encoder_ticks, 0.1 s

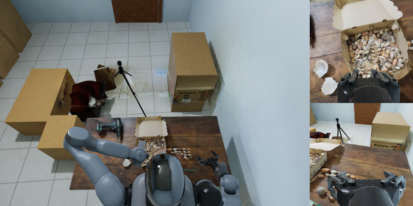R joints -118 71 70 136 27 -28 -30, 303 -328 168, 80 22 -57, 26 -96 0, 103. L joints -41 -48 99 -136 -143 -3 -62, 308 106 105, 29 -6 -96, -21 -98 0, 35. Camera -93 38 1393, 56 -1 -83, -2 -100 1
707,2857,2843,3598,2350,1724,1712,103,1583,1505,3174,502,423,2010,1337,35

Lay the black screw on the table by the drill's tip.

707,2857,2843,3598,2350,1724,1712,103,1623,1433,3118,536,381,1956,1297,25
